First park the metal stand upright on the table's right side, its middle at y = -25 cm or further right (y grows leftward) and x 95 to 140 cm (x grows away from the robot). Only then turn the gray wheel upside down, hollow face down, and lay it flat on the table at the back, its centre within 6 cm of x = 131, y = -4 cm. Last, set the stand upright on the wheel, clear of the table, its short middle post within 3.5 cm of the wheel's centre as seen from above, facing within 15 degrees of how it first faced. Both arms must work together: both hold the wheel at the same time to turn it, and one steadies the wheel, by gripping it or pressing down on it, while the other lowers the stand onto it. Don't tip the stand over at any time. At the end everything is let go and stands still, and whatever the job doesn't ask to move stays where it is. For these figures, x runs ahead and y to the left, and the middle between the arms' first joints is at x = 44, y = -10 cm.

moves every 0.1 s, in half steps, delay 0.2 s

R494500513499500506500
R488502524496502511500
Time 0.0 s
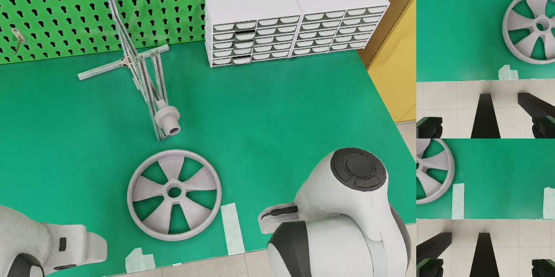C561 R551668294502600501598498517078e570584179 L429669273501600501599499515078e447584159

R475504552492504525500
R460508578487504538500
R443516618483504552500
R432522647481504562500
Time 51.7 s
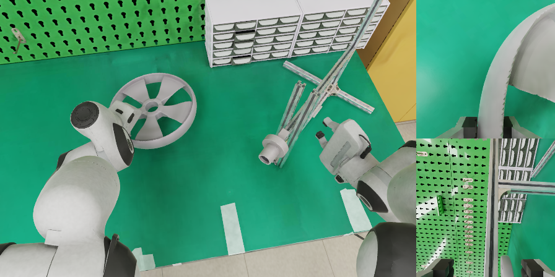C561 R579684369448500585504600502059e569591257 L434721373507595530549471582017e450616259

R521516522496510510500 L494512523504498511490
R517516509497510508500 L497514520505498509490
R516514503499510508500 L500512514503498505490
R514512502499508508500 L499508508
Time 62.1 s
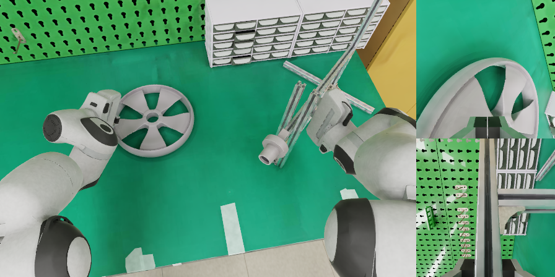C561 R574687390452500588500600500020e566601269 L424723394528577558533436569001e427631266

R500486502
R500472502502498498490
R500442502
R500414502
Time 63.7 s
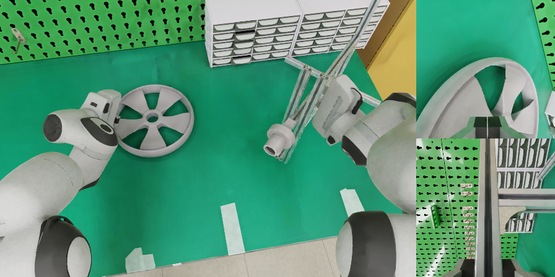C561 R574673390450503587501600497020e566594262 L424723394528577558533436569001e428631266

R500454498506502501490
R502478498
hold
R502512500
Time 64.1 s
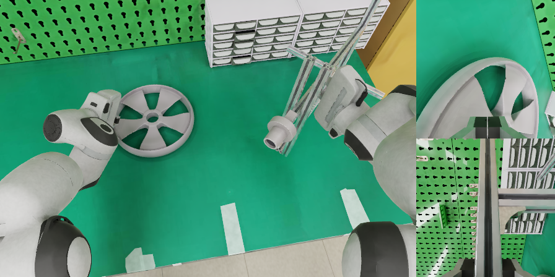C561 R574663390451500587500600501020e566592258 L424723394528577558533436569001e428631266

R499514504
R499510506
R499504508
R500502510
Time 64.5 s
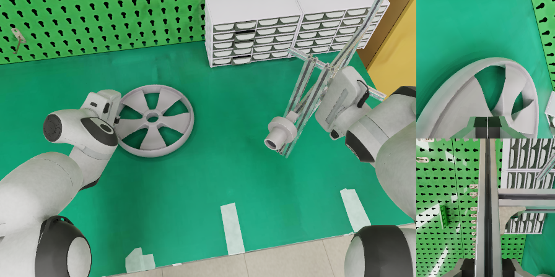C561 R574665389451500587500600499020e566591257 L424723394528577558533436569001e428631266

R502502511
R502502511
R502500511
R503500509
R503498507
R501498504
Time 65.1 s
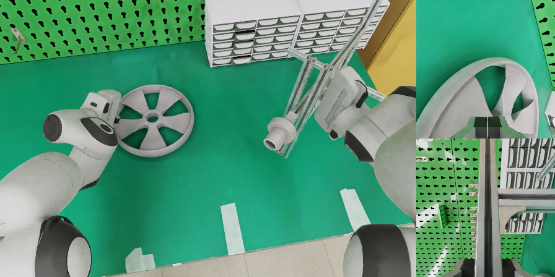C561 R574665390451501587500600499020e566592258 L424723394528577558533436569001e428631266

hold
hold
hold
hold
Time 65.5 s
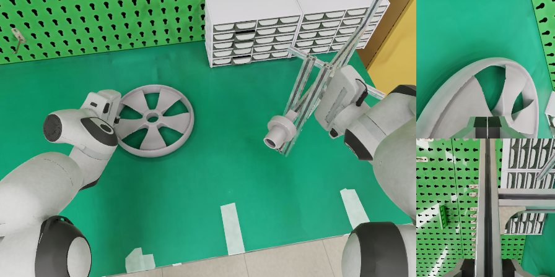C561 R573665391451500587500600500020e566592258 L424723394528577558533436569001e428631266

R491500494500498500490
R481500491500494500490
R462500485500490500490
R443500478500484500490
R416500467500478500490
R398500456500472500490
R377498446500466500490
R363494438500462498490
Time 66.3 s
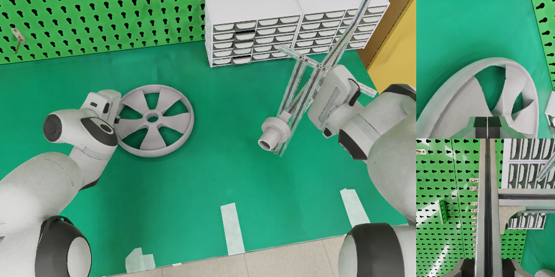C561 R563666390444499583499600500020e564592258 L424723394528577558533436569001e428631266

R352490432500458498490
R344488430500456498490
R340486430500456498490
R339486431498456500490
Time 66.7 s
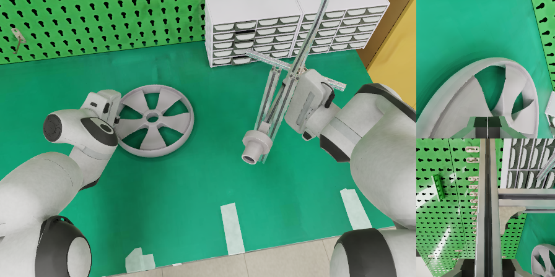C561 R544666385431499573500600501020e561592258 L424723394528577558533436569001e428631266

R340488440498458500490
R340488450498458500490
R344488465496458499490
R343488481496458499490
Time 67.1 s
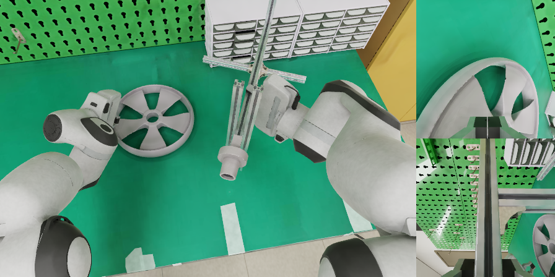C561 R519666379418499558500600502020e557592257 L424723394528577558533436569001e428631266

R345492504496458499490 L506510499
R344500522496460499490 L514520498
R345506540496460499490 L514528498
R345510550496460499490 L513534498
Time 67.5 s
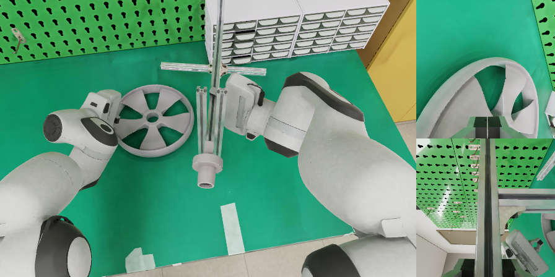C561 R496663377409499541500600502020e552595260 L425723394528577558533436569001e428632266

R352514559496462499490 L506534499
R357516564496464499490 L502530500
R373516565494466499490 L502526502
R387518564494470499490 L501522504
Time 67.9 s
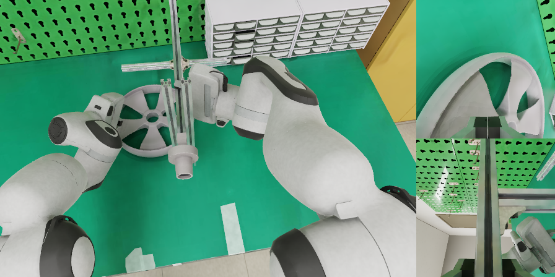C561 R473663383403499525500600502020e545604268 L426727393527578557533437570001e428633267

R409516559496474499490 L503522507
R423516556496478499490 L503522509
R443514547496482501490 L503522509
R457512539496486501490 L503524509
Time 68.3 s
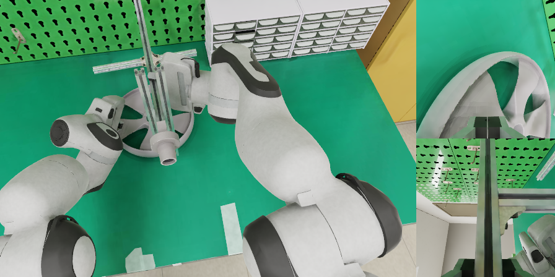C561 R458664390401500514500600502020e539616276 L426729392527578557533437571001e428634267

R475512526496490501490 L503518509
R487510518494492499490 L503514509
R494508511494494499490 L503514509
R499504508494494499490 L503514509
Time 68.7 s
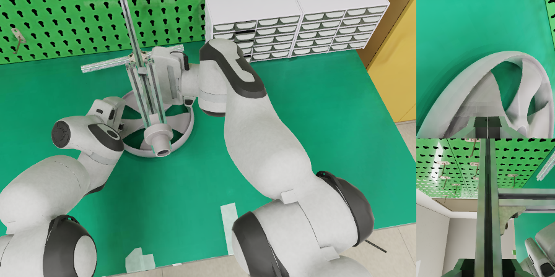C561 R453665394400499509500600503020e537625281 L426731392526578557532437571001e428635268

R501504504494496499490 L503514507
R502504502494496499490 L501514506
R504506503 L499514504
R504504503 L500514502
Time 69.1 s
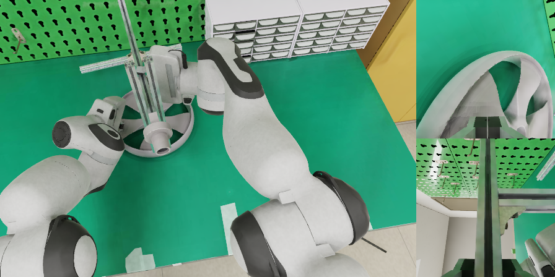C561 R452666394400501508501600501020e537627282 L426731393527577558533436570001e428636268

R504502503 L498514500
L498514500
L498514500
L498514500
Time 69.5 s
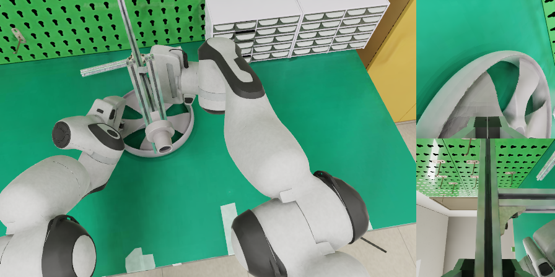C561 R453666395400500507500600500020e537628282 L427730393527577558533436569001e428636268

R496498497 L498514500
L498514500
L498514500
L498514500
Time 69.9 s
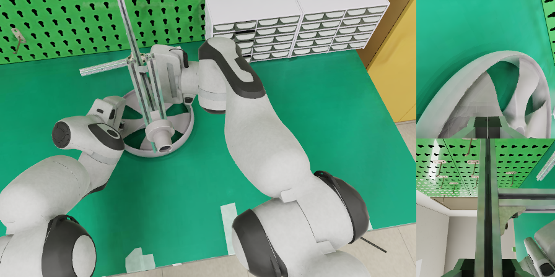C561 R452666394400500507500600500020e537628282 L427730393527577558533436569001e428636268

L498514500
R502514500 L498514498
R502526500 L498514498
R502540498 L498514498
R502548500 L498514498
R500548500 L498514498
R500542500 L498514498
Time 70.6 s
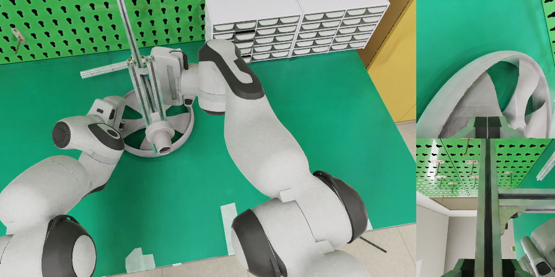C561 R453670394400501507501600499020e537629283 L426730393527577558533436569001e428636268

R500534500 L498514498
R500528502 L498514498
R499522504 L498514498
R499522504 L498514498
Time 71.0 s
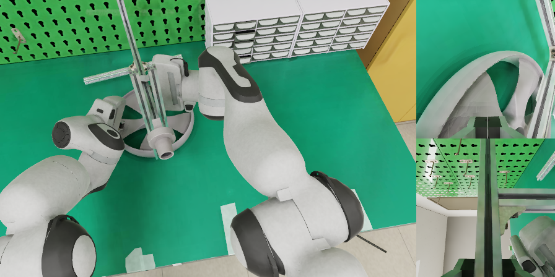C561 R453674394400501507501600499020e537631284 L426730394527577558533436569001e428636268

R499520504 L498514498
R499520504 L498514498
R500520502 L498514498
R500520502 L498514498
R499518504 L498514498
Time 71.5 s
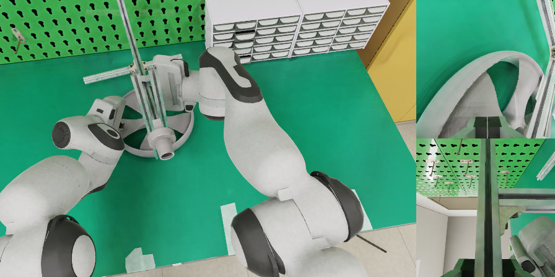C561 R453675394400500506500600500020e537632284 L426730394527577558533436569001e428636268

R499516504 L498514498
R499514504 L498514498
R499514504 L500514498
R499514504 L500514498
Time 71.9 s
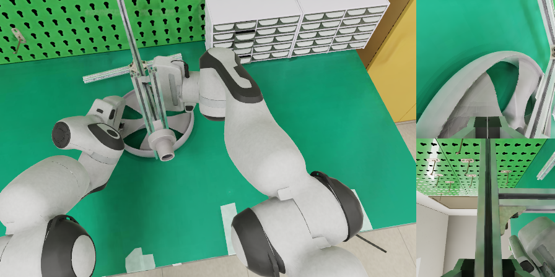C561 R453675394400500506500600500020e537632284 L426730394527576558533436569001e427635267

R499514504 L498514498
R499514504 L498514498
R499514504 L500514498
R499514504 L500514498
R499514504 L500514498
R499514504 L498514498
R499512504 L496502497
R500510502 L495490495
R500510502 L493460491
R500508502 L493430484
R500506502 L503390462502508490499
R498504502500500500490 L517354440505514481499
R498504500 L538328401508528465499
R498502500 L554318367508538455499
R498500500 L563312349508544453499
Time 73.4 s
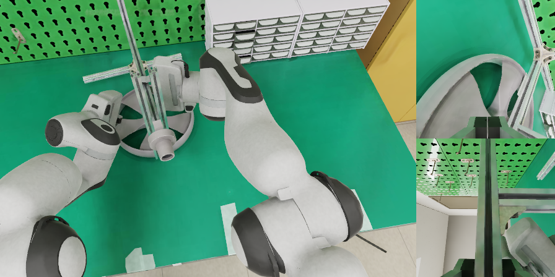C561 R453675394400500506500600500020e537632284 L429714392539569562528428563001e421625261

R498498500 L565314339508544455499
R498500500 L567318339510544457499
L569324339509542459499
L570338356506536465499
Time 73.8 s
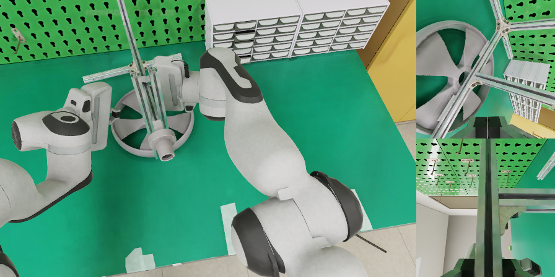C561 R453675394400500506500600501020e537633284 L437687377567548557518416551001e414608247

R498498500 L571350372503532470499
R498500500 L571382407499522484499
L572408437497514493499
R498500500500500500506 L563442462494508499499
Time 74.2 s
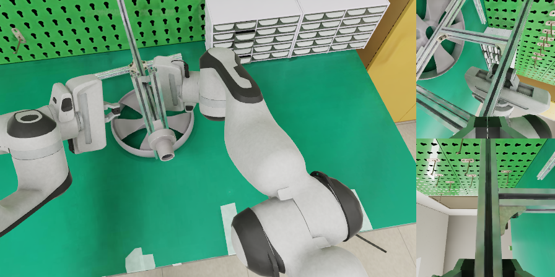C561 R453675394400500506500600501020e537633284 L445664367580533550510410543001e414597236

R498498500 L553464475490506500499
R498500500500500500514 L535484476490504500499
R498500498500500500507 L519494475490502500499
R500502498500500500520 L508496475490502500499
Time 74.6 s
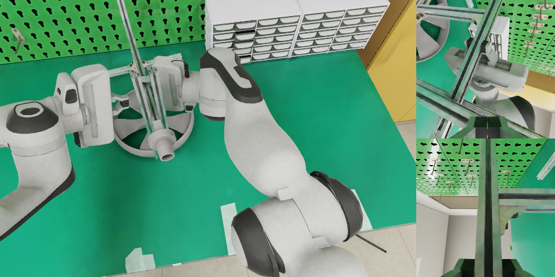C561 R452674394400499506499600501028e537633284 L452658366582532548511410542001e417594234

R505512497498500498509 L506496477492502501499
R505510497498500498509 L506496477491502503499
R507520493 L506496477491502503499
R507522493 L506496477491502503499
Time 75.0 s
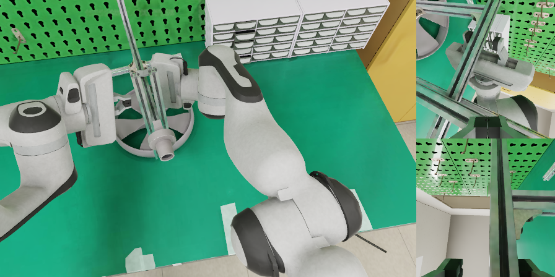C561 R452672395400498506498600502044e537633284 L452658366582532548510410542001e418594234

R505518493 L506498477493502503499
R505516493 L503502480495502503499
R503512494 L500504486
R503508494 L499504492
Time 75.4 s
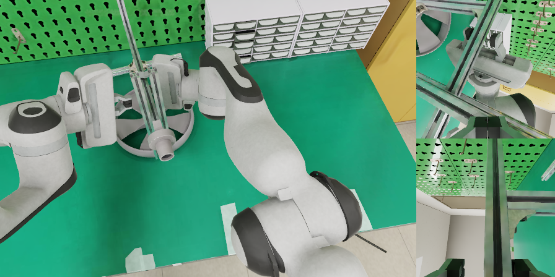C561 R452675394400498506498600501040e537633284 L453657364582534546511411545001e419593232

R503502496 L498504498
hold
R500496498 L501502504
R500496498 L501500504
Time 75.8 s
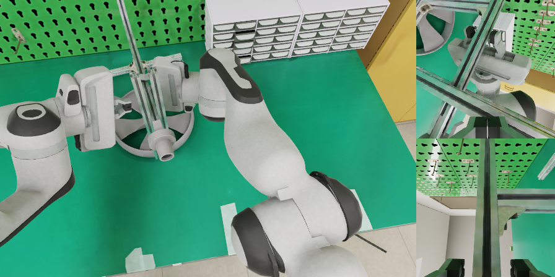C561 R452676394400499506499600500040e537633284 L453658363582535546512412546001e420592231

L501500504
L501500504
L499500504
L499500504
L499500504
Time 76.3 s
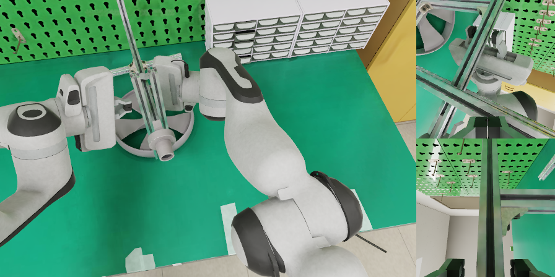C561 R453675394400499506499600501040e537633284 L453658363582535546512412546001e420592231

L499500504
L499500504
R509500497500500500524 L489500496
R519500497500500500524 L478500488
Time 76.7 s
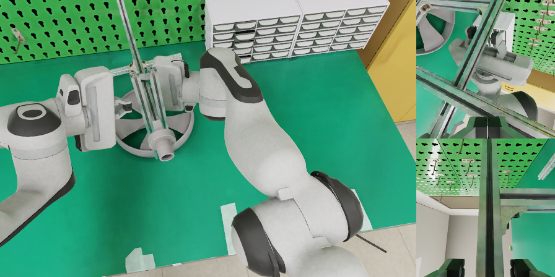C561 R453675394400499506499600501046e538632284 L453658363582535546512412546001e420592231

R541498497500500500522 L455500470
R562496496500500500507 L434500450
R586494495500500500511 L418500433
R603492492500500502506 L412498422
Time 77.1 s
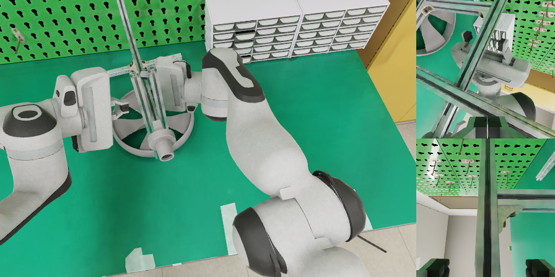C561 R456676394400500506500600501072e539630284 L449658361582534546510412546001e419591230

R601490489500500502505 L429498427
R593490488 L448498436
R569492488 L475498455
R549494488 L493498468
